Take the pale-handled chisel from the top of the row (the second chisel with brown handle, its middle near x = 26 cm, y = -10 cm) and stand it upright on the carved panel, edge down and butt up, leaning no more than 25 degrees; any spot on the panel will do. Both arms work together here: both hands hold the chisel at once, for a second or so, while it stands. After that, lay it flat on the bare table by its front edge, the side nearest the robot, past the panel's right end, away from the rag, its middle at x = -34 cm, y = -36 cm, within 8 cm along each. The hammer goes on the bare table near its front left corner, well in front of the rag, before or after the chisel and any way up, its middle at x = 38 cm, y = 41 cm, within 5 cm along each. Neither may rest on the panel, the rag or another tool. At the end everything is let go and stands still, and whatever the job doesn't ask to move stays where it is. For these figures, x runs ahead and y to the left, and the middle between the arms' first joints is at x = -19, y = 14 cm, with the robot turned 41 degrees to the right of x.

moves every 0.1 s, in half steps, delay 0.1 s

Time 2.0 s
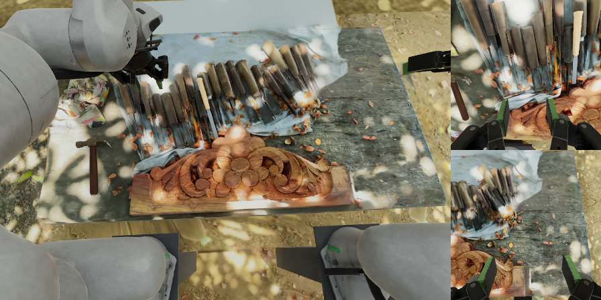C570 R604616336498587548600500504088e597572185 L450658352502600502599498515052e444546241

L553550552477494495493
L555552553475494494494
L561556555473492494494
L552544548479494493500
L553548552477494493494
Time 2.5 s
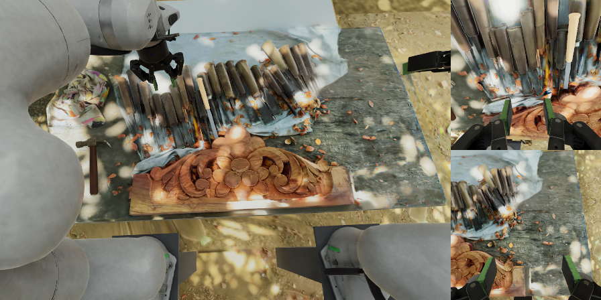C570 R604616336498587548600500504088e597572185 L457667359504599489598498518045e444549260

L555552553475492494494
L559556555473492494494
L553546550479494495500
L555550553479494495494
L555552553477492495494
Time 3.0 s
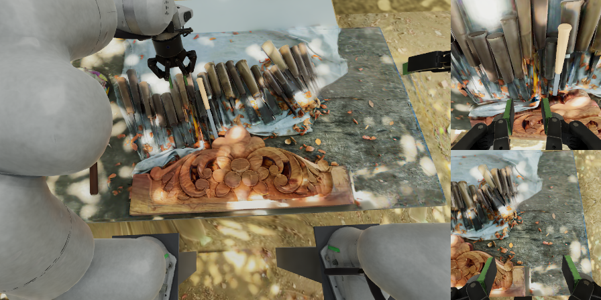C570 R604616336498587548600500504088e597572185 L465677367507597476598498521040e444557279

L559554555473492494494
L551544550479492495500
L549544550479494495500
L544540543481494495500
L541532538482494497500
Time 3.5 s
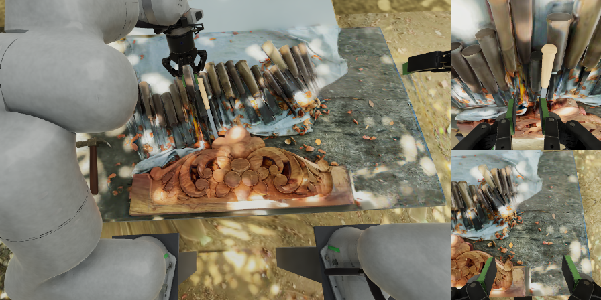C570 R604616336498587548600500504088e597572185 L473688376511593464597499525034e446570296

L537526536484494498500
L534520531488496498500
L531514525490496497500
L527510520490496497500
L524508516490496497500
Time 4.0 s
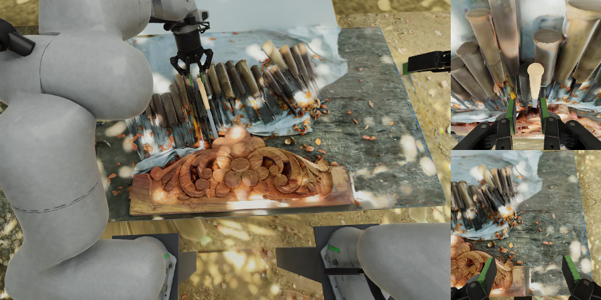C570 R604616336498587548600500504088e597572185 L477694381512590457596499527034e447580305

L522506515492498499500
L524508516492498499500
L524508516492498499500
L522506513494498499500
L517502509494498499500
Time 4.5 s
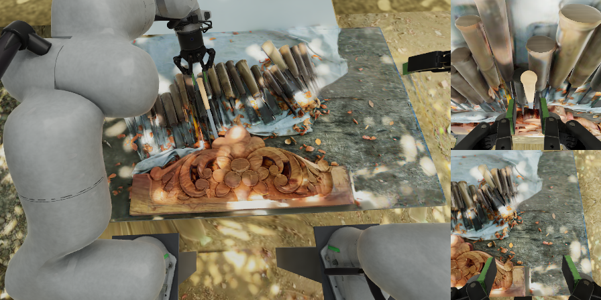C570 R604616336498587548600500504088e597572185 L479696383513588454596500528034e448585308

L513498506
L512494504
L512492502
L512494502
L510496501
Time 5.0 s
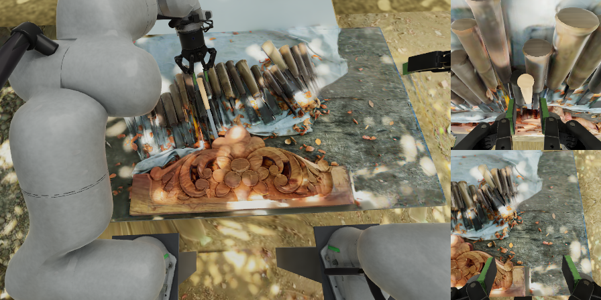C570 R604616336498587548600500504088e597572185 L480697383514587453596500528034e448587309

L506500501
L502502502
hold
hold
hold
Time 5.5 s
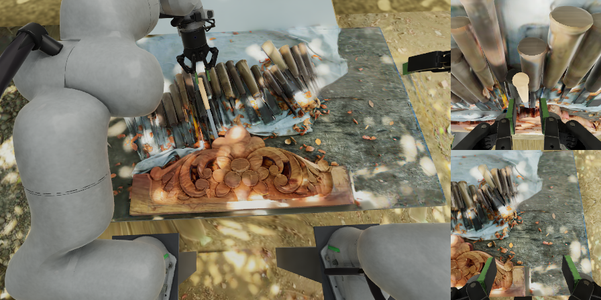C570 R604616336498587548600500504088e597572185 L481696384514587452596500528034e449588310

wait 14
L498502498502498500500
L495508495
L493514495
L493518493504498501500
L495518495506498499500
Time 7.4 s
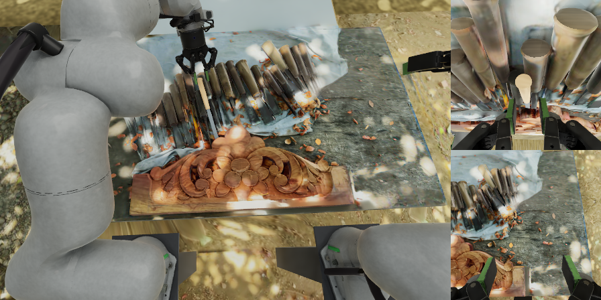C570 R604616336498587548600500504088e597572185 L480697383514587452596501529034e449588310

L497520495506498499500
L497520495
L497516495
L498518498
L498520500
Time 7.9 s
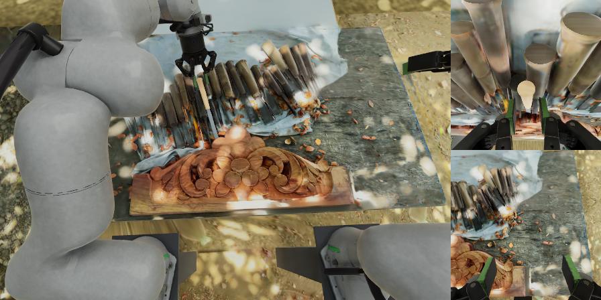C570 R604616336498587548600500504088e597572185 L480700383514587453595501530034e449588310

L500520500
L500522500
L500526502
L500526502
L501530504
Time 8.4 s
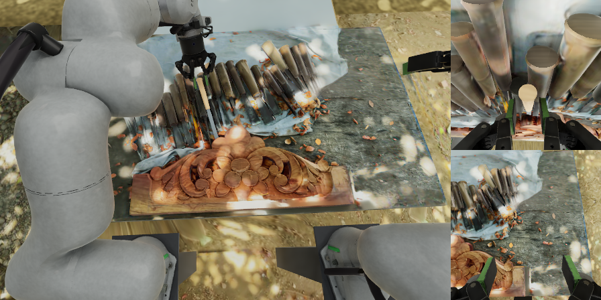C570 R604616336498587548600500504088e597572185 L480702382514587453595501530034e448588310

L501532504
L503530505
L501532504
L501534506
L501532506
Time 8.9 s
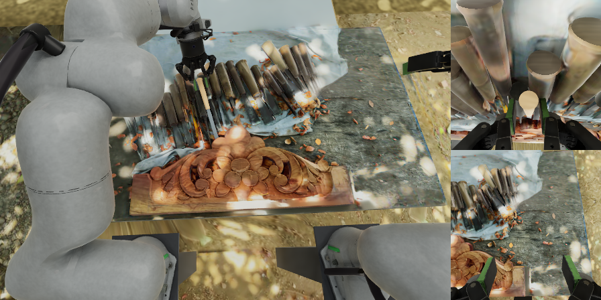C570 R604616336498587548600500504088e597572185 L479704382514587453595501530034e448589310

L500500500500500500500
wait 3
L500500500500500500466
L500500500500500500466
L500500500500500500467
L498502498500500500479
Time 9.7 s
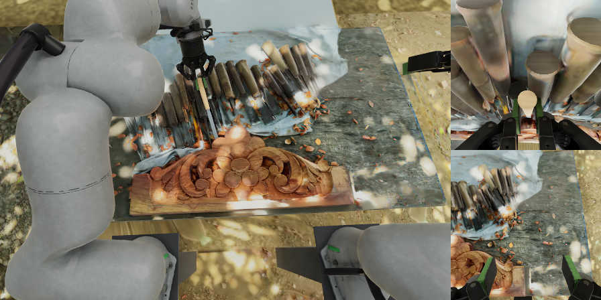C570 R604616336498587548600500504088e597572185 L480704382514587453595501530021e448589310

L498502498500500500480
L498502498500500500480
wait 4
R494504501502496502500 L500492500502502500490
R486508502501492504500 L502482502
R469518504505480509495 L505458505508506497490
R452524507508468511495 L509432507513510496490
R434532508512460518493 L517408507517514494490
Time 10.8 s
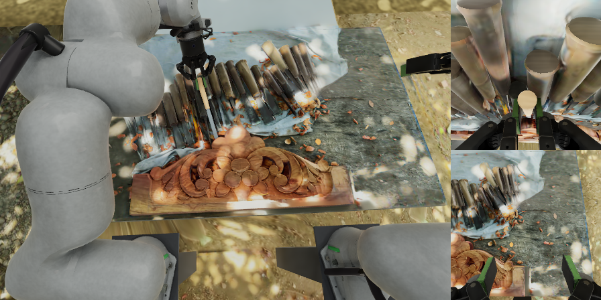C570 R603618336495587548600501508085e599573185 L480703383514588454596500529021e448588310

R422536507513454522500 L524392504521518493490
R435524503512464518500 L520414499519516495490
R433524500511462520500 L525424492523518493490
R429524500513458520500 L532434489527522492490
R421528500515454522495 L543438482534526491490
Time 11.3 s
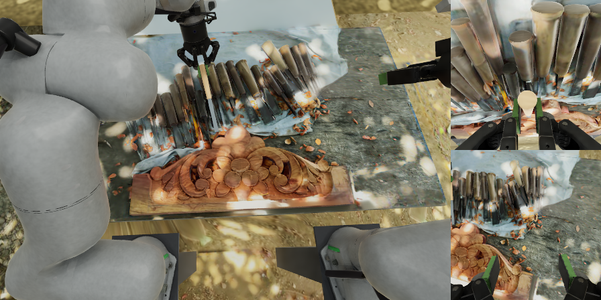C570 R593625338476584548595509531081e612573187 L484687385515591462598493521021e449578303

R415532502517450525495 L550438473536530489490
R411532501516450527493 L552436465538530489490
R411532501514450526500 L551436459540532488490
R411532503514450526495 L547436454540532488490
R414532506515450524500 L546436450540530488490
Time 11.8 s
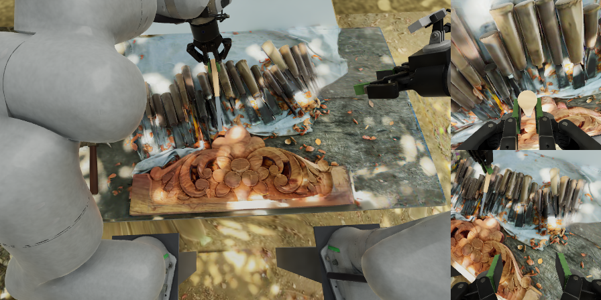C570 R580633338452576543579517559073e628575193 L493678382517596480599483500021e449566291

R416534508513450522495 L542438446540530488490
R418536508513450522500 L543438444541530486490
R420536510513452522495 L539440441541530486490
R421534513513452522500 L535442440542530486490
R425532515511452522495 L531444438542530488490
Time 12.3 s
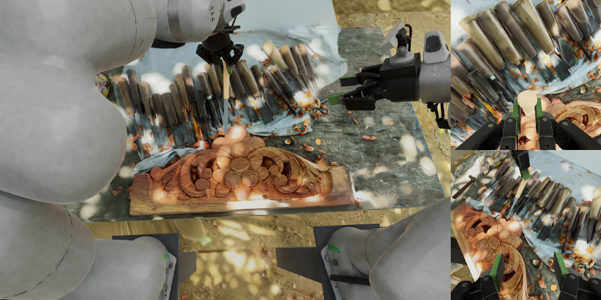C570 R565641338430565529553520582067e645576209 L502669374524597498594476477021e450555274

R427530517511452522500 L528444435542530488490
R427530517511452522495 L524446435542530490490
R427530517513452522500 L522446434542530490490
R427530517513452522495 L520450432544530490490
R427528515511452522500 L522452431544530490490
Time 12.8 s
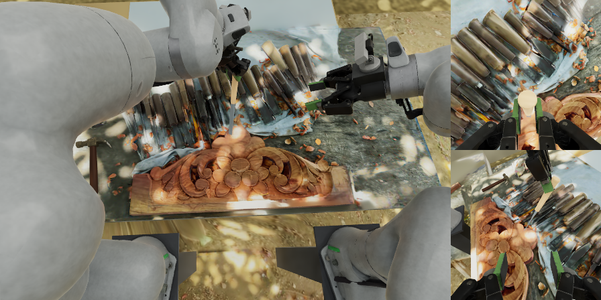C570 R552650339416554509523519596061e659580234 L508662363534593515585476454021e450548256

R426526511511452522495 L519454428544530490490
R426524509511450524500 L517456428544530490490
R426520509511450524495 L511458429544530490490
R426518509510448528500 L509460428544528490490
R428512510510452528495 L504466434542528490490
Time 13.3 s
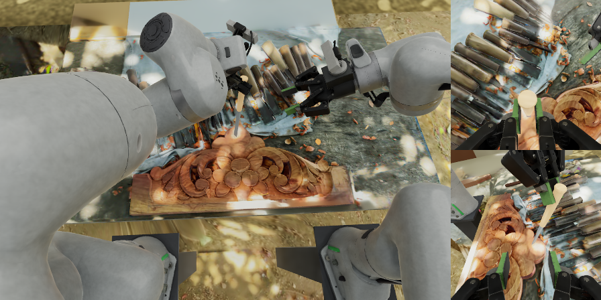C570 R539660341412546486491513599055e662585261 L512657351547584529573483433021e448546239

R434508508508456527500 L501470439538524491490
R444506508508462525500 L497474449531522493490
R457502506507468523500 L498476461527518494490
R465500505505474521500 L498478471523514495490
R473496504505478519500 L499478478521512495490
